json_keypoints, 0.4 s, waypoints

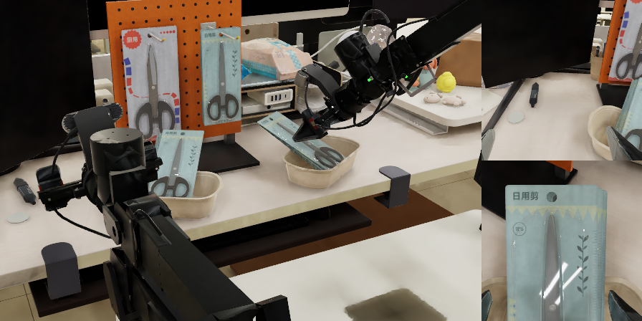R 360 -157 87, 63 35 -69, 48 -88 -1, 88. L 246 304 155, 100 -1 -7, 0 -100 9, 89. Camera -582 487 517, 81 -42 -40, -46 -89 0
{"right": {"points": [284.0, -199.1, 169.5, 333.7, -109.2, 87.1, 386.0, -204.1, 86.4]}, "left": {"points": [126.3, 305.1, 163.7, 246.0, 249.8, 159.8, 246.0, 358.8, 150.1]}}

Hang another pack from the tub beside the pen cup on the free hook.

{"right": {"points": [291.2, -196.7, 153.8, 340.2, -106.9, 70.5, 393.1, -202.7, 70.2]}, "left": {"points": [126.3, 305.1, 163.8, 246.0, 249.8, 160.0, 246.1, 358.8, 150.2]}}
